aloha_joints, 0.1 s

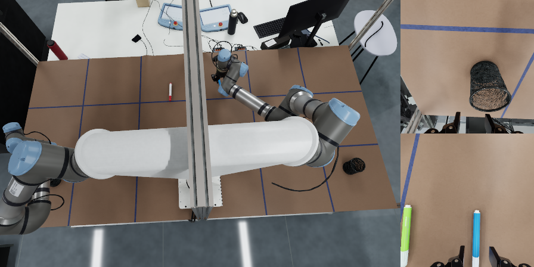R joints 50 -37 56 -75 120 41, 702 -190 72, 5 1 -100, 15 -99 0, 44. L joints -90 -66 -96 -62 -125 29, 114 956 152, -59 1 -80, -1 -100 0, 44. Camera -250 -5 1615, 35 -1 -94, -6 -100 -1
[-1.575, -1.152, -1.681, -1.081, -2.188, 0.511, 0.50, 0.878, -0.639, 0.982, -1.306, 2.097, 0.717, 0.50]

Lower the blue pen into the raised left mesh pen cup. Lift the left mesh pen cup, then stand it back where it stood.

[-1.515, -1.101, -1.659, -1.186, -2.230, 0.459, 0.39, 0.887, -0.562, 0.797, -1.204, 2.102, 0.714, 0.39]
